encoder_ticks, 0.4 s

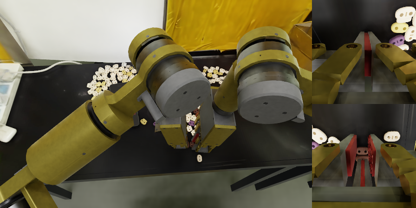R joints -49 115 -160 68 32 -100 -8, 400 6 18, 0 6 -100, -100 10 0, 14. L joints -120 -104 146 -90 -27 104 -150, 403 43 17, -2 -25 -97, 99 -11 0, 0. Camera 207 141 559, 51 -5 -86, -5 -100 2
1488,3351,232,2820,2408,914,1956,14,688,865,3704,1025,1745,3232,339,0

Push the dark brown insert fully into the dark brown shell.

1497,3350,219,2814,2422,926,1964,13,688,865,3704,1025,1745,3232,339,0
